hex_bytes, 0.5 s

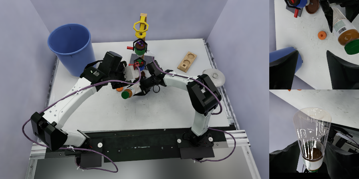R -21 842 438, -79 62 -7, 44 48 -76, 51. L -79 710 454, 41 75 52, 24 47 -85, 62. Camera 957, 0 88 47, 100 0 0

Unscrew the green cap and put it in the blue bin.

87E81A784742621B17E2E87B8A97DC6E67CEC64502
